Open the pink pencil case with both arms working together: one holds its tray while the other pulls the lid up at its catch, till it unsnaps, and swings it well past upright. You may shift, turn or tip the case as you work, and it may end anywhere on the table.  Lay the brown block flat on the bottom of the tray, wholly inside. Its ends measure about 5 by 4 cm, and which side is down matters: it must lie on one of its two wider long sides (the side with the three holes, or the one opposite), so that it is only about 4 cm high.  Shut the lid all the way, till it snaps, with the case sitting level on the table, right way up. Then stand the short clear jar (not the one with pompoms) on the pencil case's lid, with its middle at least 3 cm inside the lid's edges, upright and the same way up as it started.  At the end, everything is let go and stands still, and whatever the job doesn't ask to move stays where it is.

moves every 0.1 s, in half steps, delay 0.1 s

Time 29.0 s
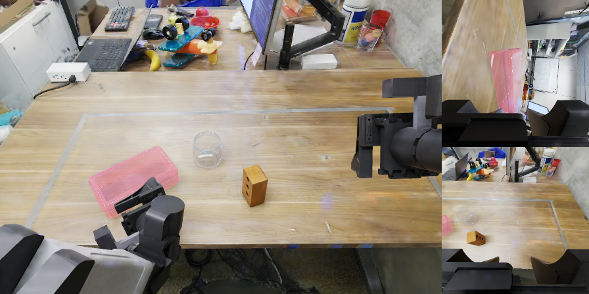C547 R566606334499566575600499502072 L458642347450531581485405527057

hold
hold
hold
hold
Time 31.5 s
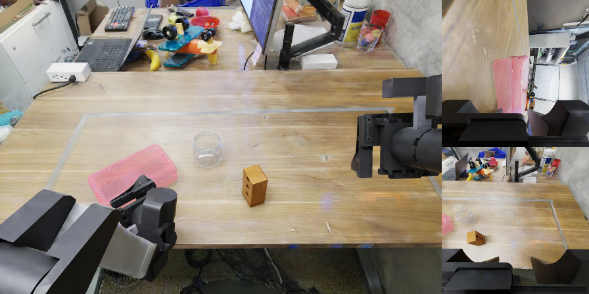C547 R566606334499566575600499502072 L449649355442531576483405526057

hold
hold
hold
L500498502502500500460
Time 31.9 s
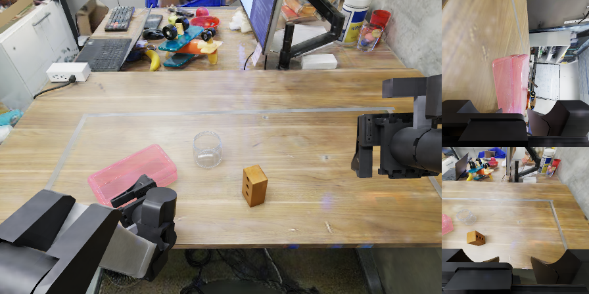C547 R566606334499566575600499502072 L450649356443531576484405526057

L498500500500500500460
L498500500500500500460
L498500500500498500475
L498500500500498500475
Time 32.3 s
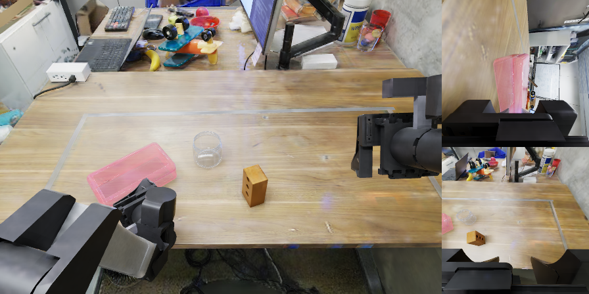C547 R566606334499566575600499502072 L450649356444531577484405526026

L499500498500498500475
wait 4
R474510498504492501500 L495498486500506500490
R447518498508486502500 L492500475500512500490
R399536490513472505500 L487500458500520500490
R370554483517464506500 L486498447500526502490
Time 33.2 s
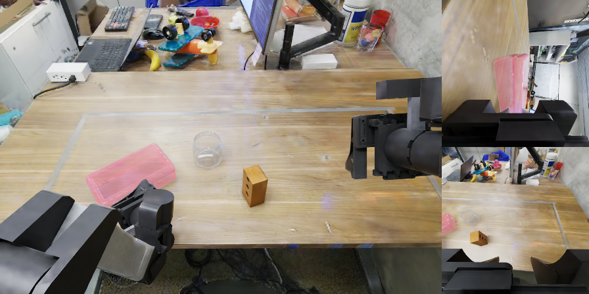C547 R561607333495563577600499508072 L449649354445531578483405526026

R357562486519460509484 L490498446500530502490
R357558496520462511484 L498498450499534504490
R374542513522470511476 L503498451499536504490
R386532520521476513489 L506498450499538504490
